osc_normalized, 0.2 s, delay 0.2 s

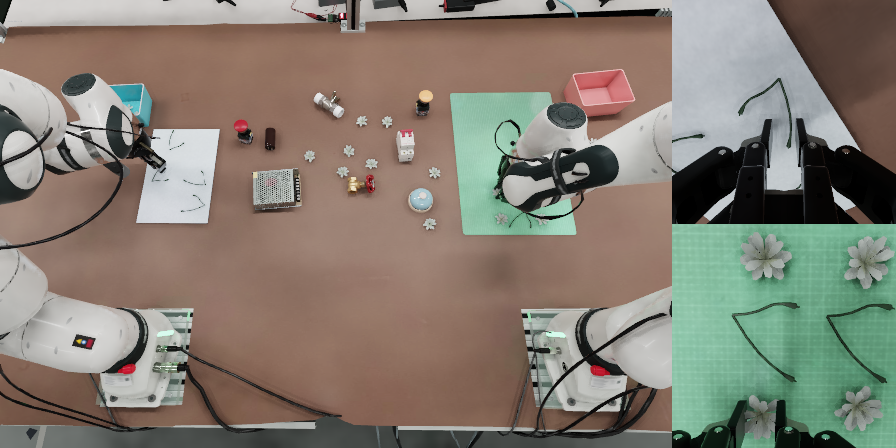R 381 -389 24, -1 -1 -100, -100 2 1, 24. L 470 556 28, -1 -1 -100, 58 82 -2, 23. Camera -53 25 1032, 33 3 -94, 0 -100 -3

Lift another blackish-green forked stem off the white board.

[-0.001, 0.001, 0.002, 0.000, 0.000, 0.000, 1.00, 0.000, 0.000, 0.000, 0.000, 0.000, 0.000, 0.50]
